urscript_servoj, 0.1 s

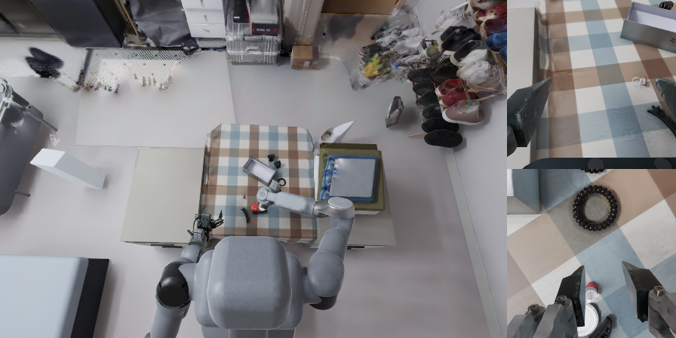R joints -10 62 -68 83 132 10 67, 419 -123 63, 21 -17 -96, -44 -90 6, 35. L joints 111 -73 -27 -124 -9 13 -1, 311 201 230, 82 -15 -55, -17 -99 1, 88. Camera 63 1 1528, 34 0 -94, 3 -100 1
servoj([-0.1697, 1.0872, -1.1895, 1.4480, 2.3105, 0.1773, 1.1694]) # right
rq_move(152) # right
servoj([1.9379, -1.2664, -0.4784, -2.1650, -0.1573, 0.2295, -0.0210]) # left
rq_move(0) # left

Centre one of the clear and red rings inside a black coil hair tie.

servoj([-0.1730, 1.0797, -1.1803, 1.4841, 2.3373, 0.1604, 1.1657]) # right
rq_move(150) # right
